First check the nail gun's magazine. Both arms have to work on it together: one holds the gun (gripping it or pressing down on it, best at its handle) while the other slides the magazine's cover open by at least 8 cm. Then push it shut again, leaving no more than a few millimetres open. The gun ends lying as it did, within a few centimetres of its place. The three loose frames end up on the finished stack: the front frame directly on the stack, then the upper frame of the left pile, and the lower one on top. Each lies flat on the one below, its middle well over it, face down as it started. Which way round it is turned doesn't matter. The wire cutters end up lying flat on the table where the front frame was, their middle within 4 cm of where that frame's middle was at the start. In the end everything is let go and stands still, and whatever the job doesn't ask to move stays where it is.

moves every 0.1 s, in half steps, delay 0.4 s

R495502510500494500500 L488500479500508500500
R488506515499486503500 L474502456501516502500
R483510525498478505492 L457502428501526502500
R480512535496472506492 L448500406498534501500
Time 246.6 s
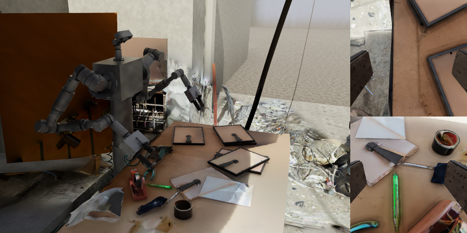C520 R477679584574561471465498406078e338656635 L549683795551584481464500407078e443672841

R476514545496466506489 L440502398499536503495
R471518551498462505491 L435502389501540502495
R469520556498460507487 L436500387501542502500
R468520558496458508489 L436500387501540502500
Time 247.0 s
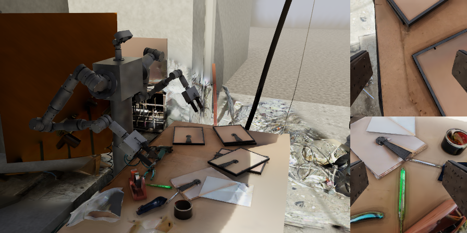C520 R476680589575563480477497403073e333652629 L543683785547584475450502413078e443672840

R467518556496456508488 L438500391501540502495
R467518556496456508490 L438498391501540502495
R468520558496456508487 L436496387500540500495
R471518557498458507489 L437496389498540501500
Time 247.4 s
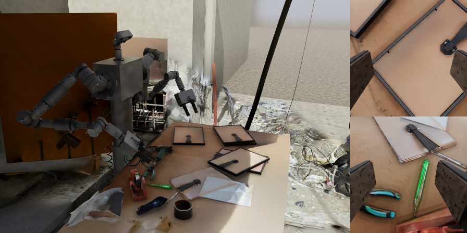C520 R470684602576565501506495400058e323639614 L530684762537585462427501432075e446673838

R471518557498458505487 L438500391499540503500
R471516557498458505490 L438504391501540502500
R470516558496458508488 L438510391500538500494
R471516557496458506490 L438510391500536500494
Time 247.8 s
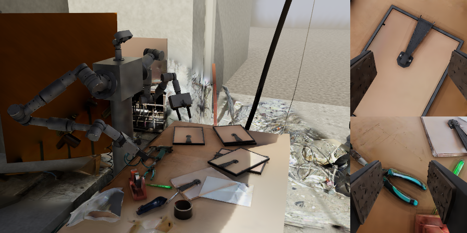C520 R463688615568570524538495408042e321629597 L516684738523586454410501457069e455675830

R473516556498456505487 L438516392501534502495e556496442
R471518557498456505489 L437518389499536503500e560492442
R476514553497460503491 L438524392500534500495
R475514549498464505493 L438528392500532500500
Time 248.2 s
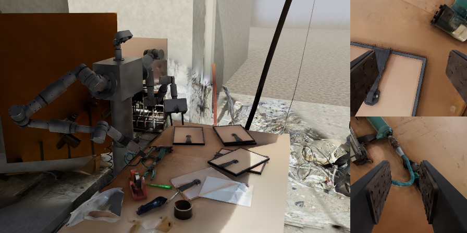C520 R457692629553573543566496425026e327627584 L503687716508586450401501485065e465676818

R482512538498470505495 L442526402500530500500e546482439
R485510531499474503500 L448524412500526500500e553480445
R492504520498482501495 L463518437500518500500
R494504513498488501500 L474510456500512500500
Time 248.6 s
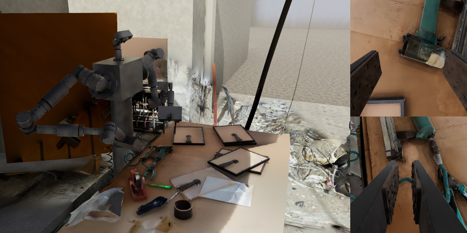C520 R450696642534576556586499449011e337632575 L490693693495587451401500510060e474675806

R499502504499494498500 L483502476500506500500e520490484
L493496492e518494496
R501500496 L497496499
R501500496 L495496498
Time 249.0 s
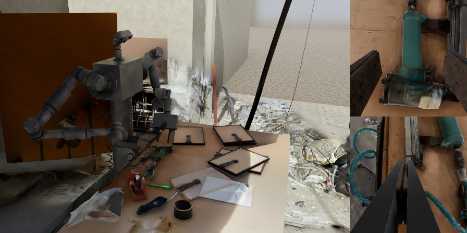C520 R447698648523577560593501464000e345637571 L482699678487587452403499526059e482671796

R501500496 L495496498
L495496498
L497498499
hold
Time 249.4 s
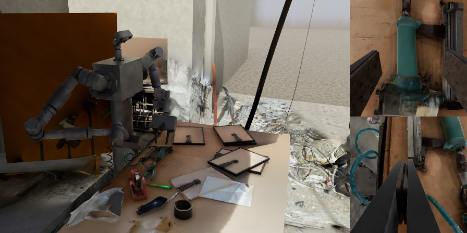C520 R447698649522577561594501465000e346637570 L480700676486587453404499528059e484671794

R509510518 L501518496
R518520538501498502500 L504540492499498503500
R524524551 L504550486
R528528556500498500500 L501554485e520496508
R522526545 L498544484e527492503
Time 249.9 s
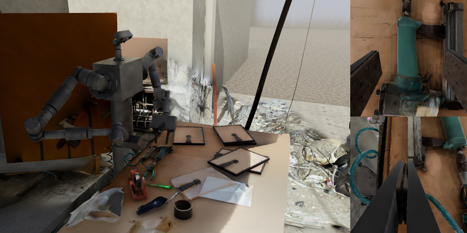C520 R447698649522577560594500465000e347638571 L480700675486587453404499528059e484671794

R518524534499498498500 L498538484
R511522524 L497526484
R505518515 L496518489
R502512506 L496508495500500500468e515496499
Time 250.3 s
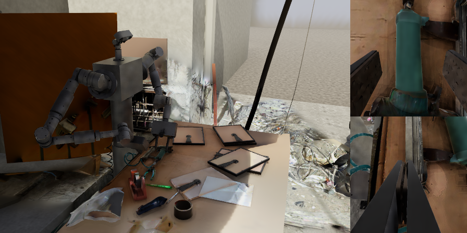C520 R452704659521577561594501467000e354648574 L480710672485586452404498527059e485671796

L499502498500500500468e515496501
L502498499499500498486
L500500500500500500494
L500500500500500500494
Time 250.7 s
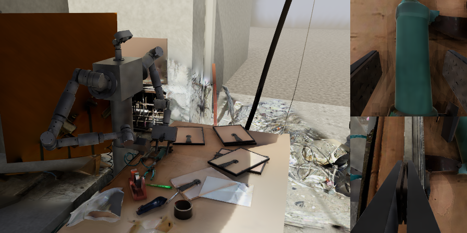C520 R454708663520577561594501467000e357652577 L479715670485587452404498527050e486670795

L500500500500500500494
L500502500500500500504
hold
hold
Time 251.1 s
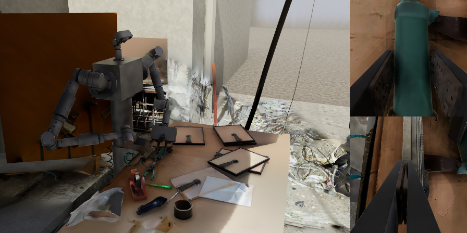C520 R454708663520577561594501467000e357652577 L479716670485587452404498527033e487670795

hold
R500502500
R500506500
R500508500
R500508500
R500506500
R500506500
R500508500
R501508502
R500508500
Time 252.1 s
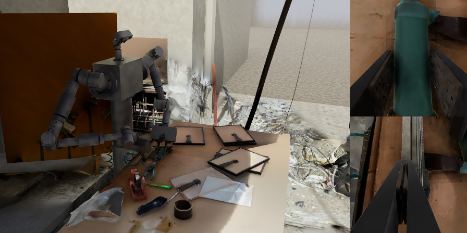C520 R454710663520577561594501467000e357652578 L479716670485587452404498527033e487670795

R500500500
R500500500
R500502500
R499498498
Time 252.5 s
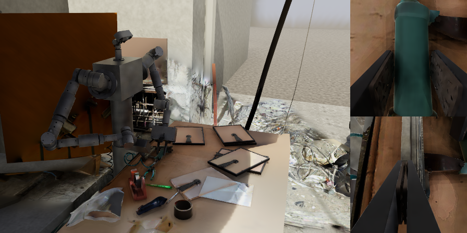C520 R454710664521576561594501467000e357653578 L479716670485587452404499527033e487670795

R499498496
hold
hold
hold
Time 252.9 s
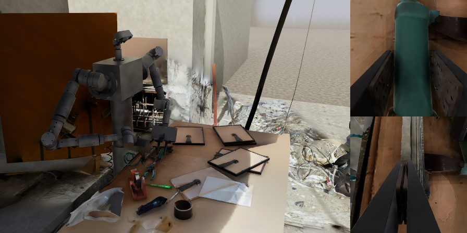C520 R454710664521576561595500468000e357653578 L480716670485587452404499527033e487670795

R497508497
R495514491
R492508473
R485506457
R480508443
R477506436
R476506432
R478508433
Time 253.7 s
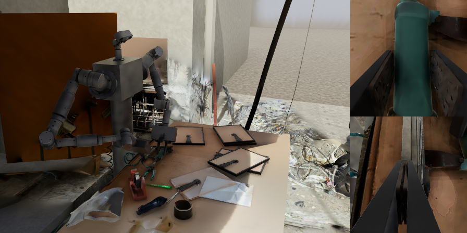C520 R453710661521575562595500467000e354650577 L480716670485587452404499527033e487670795

R480508443
R485506459
R492506477
R497506491
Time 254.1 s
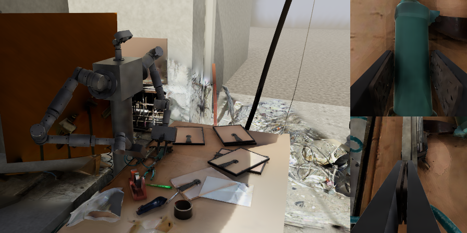C520 R449710649521575563595501467000e348643573 L480716670485587452404498526033e487670795

R499504496
R499504496
R499504496
R499504496
